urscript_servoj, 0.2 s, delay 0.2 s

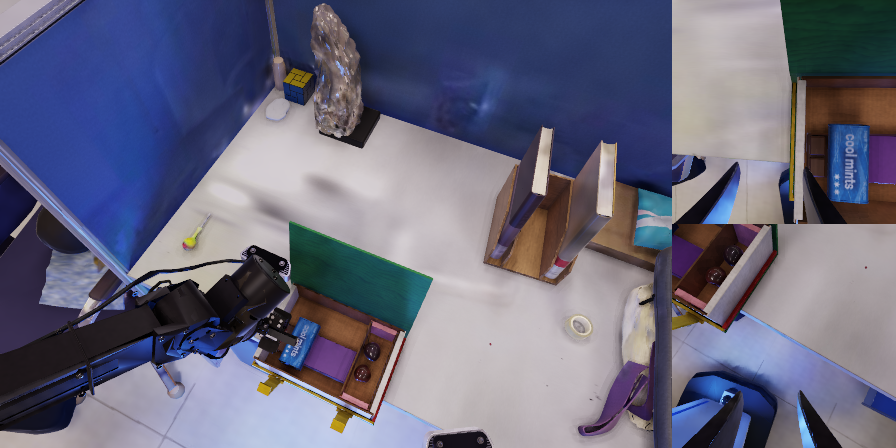R joints 27 44 34 -42 7 7, 210 -207 102, 55 19 -82, 33 -95 0, 40. L joints -34 101 78 -44 -20 -22, 359 101 94, 44 2 -90, -17 -98 -10, 48. Camera 166 -77 747, 50 13 -86, 24 -97 0
servoj([0.4731, 0.7699, 0.5857, -0.7358, 0.1202, 0.1286]) # right
rq_move(137) # right
servoj([-0.5968, 1.7677, 1.3662, -0.7679, -0.3427, -0.3873]) # left
rq_move(115) # left

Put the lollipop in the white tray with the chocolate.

rq_move(138) # right
servoj([-0.3436, 1.7495, 1.3189, -0.6827, -0.3588, -0.0525]) # left
rq_move(117) # left
